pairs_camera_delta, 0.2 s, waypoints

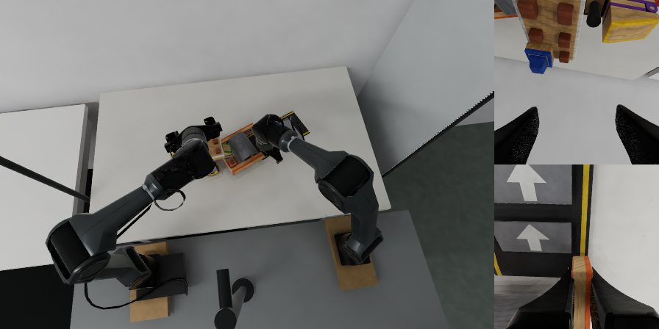R 66 -42 956, -1 35 94, 54 79 -29, 15. L -148 -95 735, -23 -39 89, -92 39 -6, 81. Camera 908, -2 -37 -93

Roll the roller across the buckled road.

R: position x=+12 y=-4 z=+0 rotation rx=-0.3 ry=+0.1 rz=+0.1 grip=-15 | L: position x=+0 y=-1 z=-1 rotation rx=+0.3 ry=+0.2 rz=+0.7 grip=+1
